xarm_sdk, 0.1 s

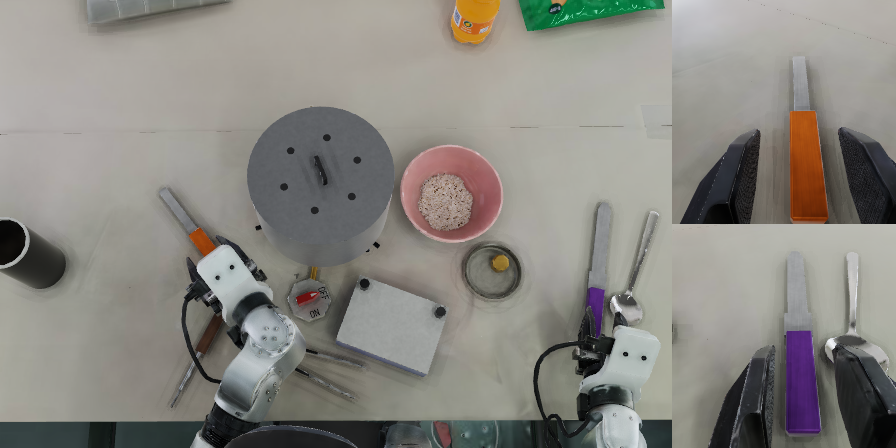R 271 -334 42, 92 -9 -38, -9 -100 0, 30. L 306 172 39, 66 65 -38, 70 -71 -1, 40. Camera 93 -16 923, 29 3 -96, 10 -99 0
right.set_servo_cartesian([271.0, -334.2, 41.8, 179.3, -67.7, -4.7])
right.set_gripper_position(319)
left.set_servo_cartesian([306.3, 171.8, 39.4, -179.0, -67.7, 43.5])
left.set_gripper_position(425)

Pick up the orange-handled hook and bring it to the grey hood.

right.set_servo_cartesian([271.5, -333.3, 42.4, 179.8, -67.8, -5.5])
right.set_gripper_position(312)
left.set_servo_cartesian([315.3, 177.6, 27.5, -180.4, -67.8, 44.8])
